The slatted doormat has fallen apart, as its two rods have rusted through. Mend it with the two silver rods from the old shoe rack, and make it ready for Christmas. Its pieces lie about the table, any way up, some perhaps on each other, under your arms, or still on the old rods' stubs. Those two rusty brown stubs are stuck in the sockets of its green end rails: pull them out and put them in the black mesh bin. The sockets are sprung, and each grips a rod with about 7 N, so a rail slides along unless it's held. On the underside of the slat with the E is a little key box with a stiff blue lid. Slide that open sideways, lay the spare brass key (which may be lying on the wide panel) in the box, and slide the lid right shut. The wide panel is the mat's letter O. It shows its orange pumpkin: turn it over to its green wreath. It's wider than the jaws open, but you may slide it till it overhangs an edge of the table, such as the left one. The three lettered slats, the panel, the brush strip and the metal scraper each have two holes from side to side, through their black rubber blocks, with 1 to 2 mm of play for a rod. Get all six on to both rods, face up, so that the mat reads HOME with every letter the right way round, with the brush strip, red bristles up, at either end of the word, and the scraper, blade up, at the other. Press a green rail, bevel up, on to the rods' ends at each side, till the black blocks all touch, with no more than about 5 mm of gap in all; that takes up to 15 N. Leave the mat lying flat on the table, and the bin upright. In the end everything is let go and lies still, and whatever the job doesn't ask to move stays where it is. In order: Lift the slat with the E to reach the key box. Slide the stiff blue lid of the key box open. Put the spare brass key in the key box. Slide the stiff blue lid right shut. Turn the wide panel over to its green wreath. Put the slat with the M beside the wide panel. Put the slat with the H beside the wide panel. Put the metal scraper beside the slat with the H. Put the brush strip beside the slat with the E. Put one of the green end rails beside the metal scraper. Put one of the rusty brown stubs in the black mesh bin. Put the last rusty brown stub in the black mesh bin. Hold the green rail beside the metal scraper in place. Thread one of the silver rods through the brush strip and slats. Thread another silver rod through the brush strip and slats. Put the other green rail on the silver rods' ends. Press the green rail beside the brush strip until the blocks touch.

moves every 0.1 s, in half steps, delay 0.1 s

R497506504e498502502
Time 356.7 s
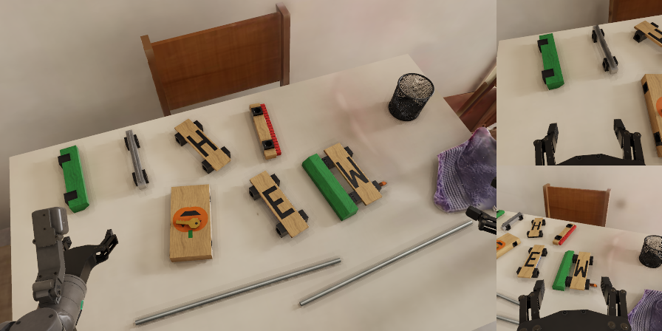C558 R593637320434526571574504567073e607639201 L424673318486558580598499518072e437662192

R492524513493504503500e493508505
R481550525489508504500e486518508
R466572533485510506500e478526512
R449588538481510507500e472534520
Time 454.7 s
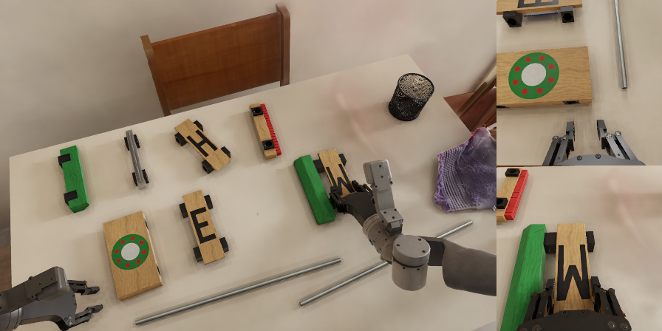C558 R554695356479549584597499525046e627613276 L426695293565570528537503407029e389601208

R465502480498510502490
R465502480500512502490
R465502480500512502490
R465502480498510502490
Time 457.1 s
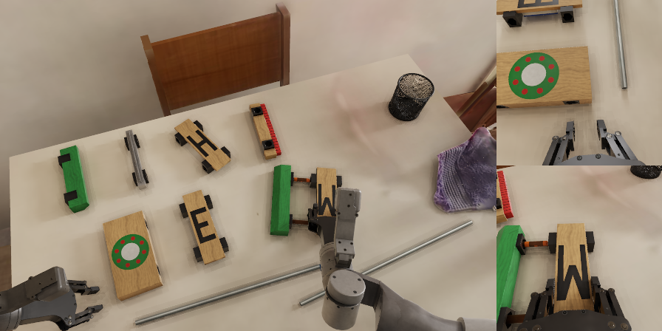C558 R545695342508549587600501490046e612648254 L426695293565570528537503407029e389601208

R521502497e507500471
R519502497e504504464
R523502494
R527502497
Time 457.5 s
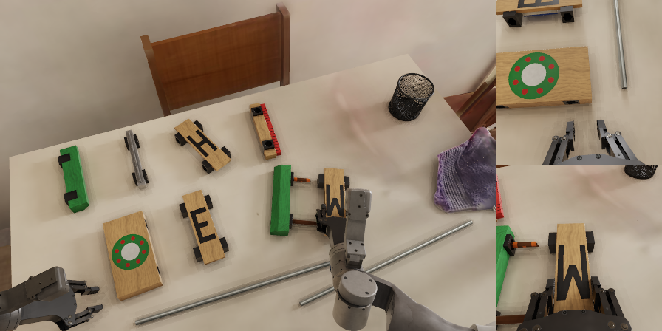C558 R548695342508549587600500491046e614647250 L426695293565570528537503407029e389601208

R525502498
R521500497e508496477
R519500495e505500472
R519502495
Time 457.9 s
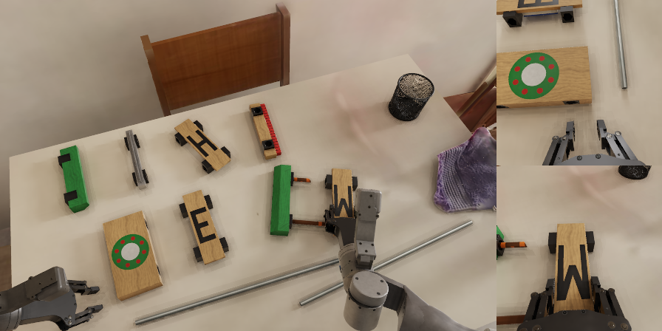C558 R553695342508549587600500491046e617645247 L426695293565570528537503407029e389601208

R517502497
R514502498
R513502498
R511500498e499502480
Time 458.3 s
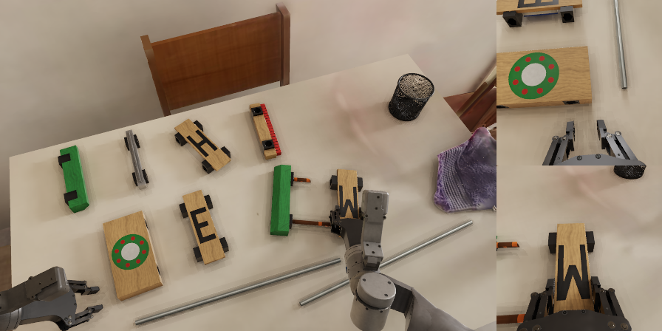C558 R556695341508549587600500490046e619644245 L426695293565570528537503407029e389601208

R511500498e498504475
R511502498
R511502498
R511500498
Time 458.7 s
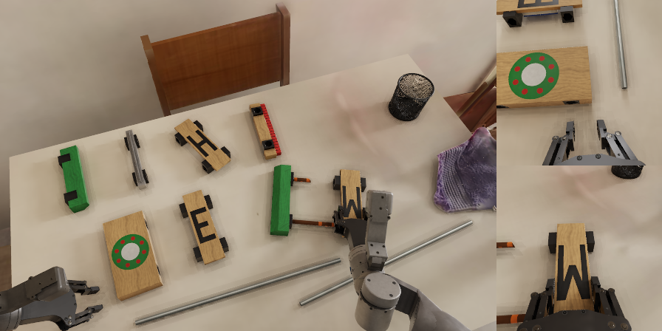C558 R558695341508549587600500490046e619644242 L426695293565570528537503407029e389601208

R511500498
R511502498e501500484
R510502500e499502482
R513502498
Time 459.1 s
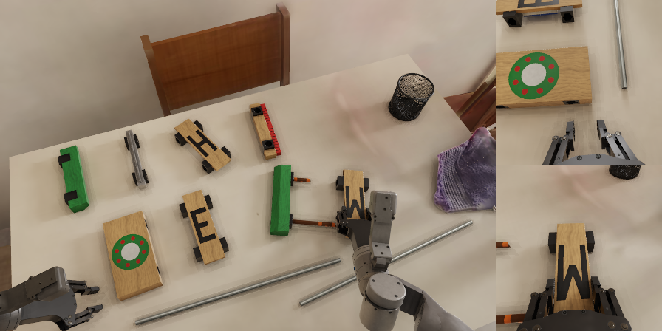C558 R560695341508549587600500491046e620643241 L426695293565570528537503407029e389601208

R513500498
R511500498
R506502499
hold
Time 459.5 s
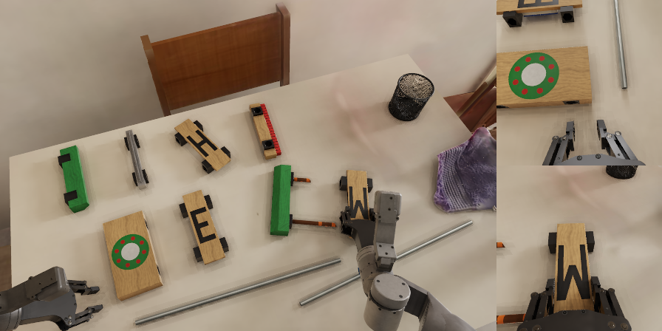C558 R562695341508549587600500490046e620642239 L426695293565570528537503407029e389601208

hold
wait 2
R502488498 L504498503500500500540
R502476498 L508496503500500500540
R500468502 L509494506500500502527
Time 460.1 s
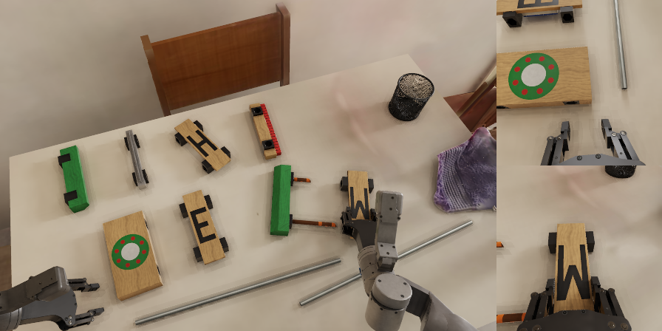C558 R562695340508550586600500490046e621642239 L427695293565570528537503407042e389601208

R497464504 L507492505500500502508
R500476502 L503494505
R494478501502496500490 L504496503
R486474500500490500490e506494491 L508494503
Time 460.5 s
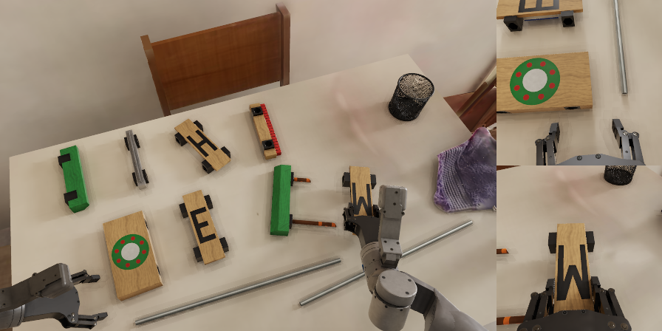C558 R562690340508550586600500491046e622640240 L428694294565571528537503407069e389601208

R482468499502488500490e508490491 L509492506
R486468498502490500490 L509492508
R488472500502490500490 L507494505
R480478499502486500490 L511490508
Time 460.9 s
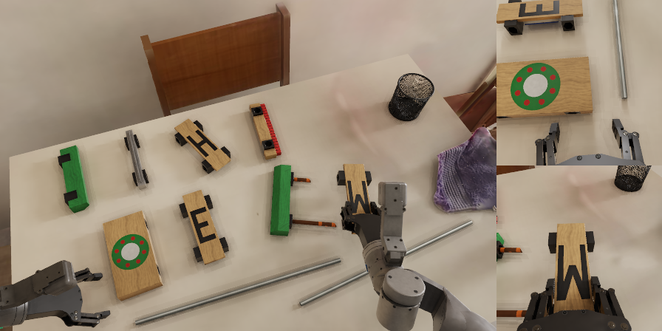C558 R559685340501550586600500498046e625637239 L430692295565571528537502407069e389600208

R472484495500482500490 L515488509
R470486495500480500490 L516486511500502500500
R476488496502484500490 L515488509
R479488494502484500490 L519486509
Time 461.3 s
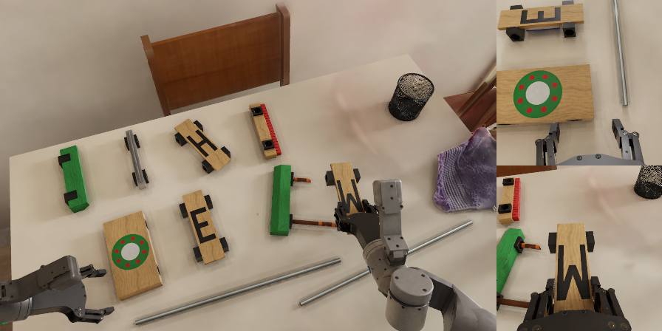C558 R554683339491551586599500511046e628632241 L432690296565571527537502407069e389600208

R472488495502480500490 L521484510
R472486495502478498490 L522482512
R476488496502482500490 L519486509
R476488496502484500490 L519486509500500500500
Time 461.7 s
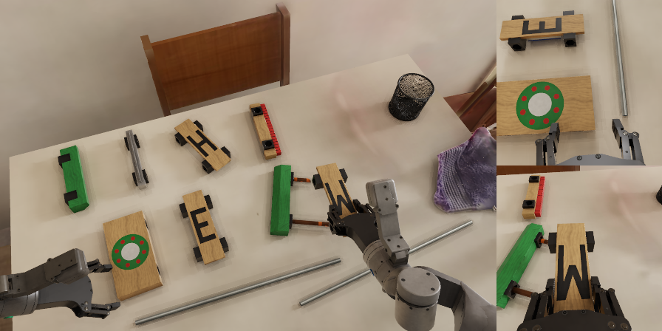C558 R548681337479550584597500525046e631627244 L436687298565571527537502407069e389599209

R472488495502482500490 L518484511
R470486495502480500490 L520482512500502502500
R476488496500482500490 L519486509
R476488496502482500490 L519486509
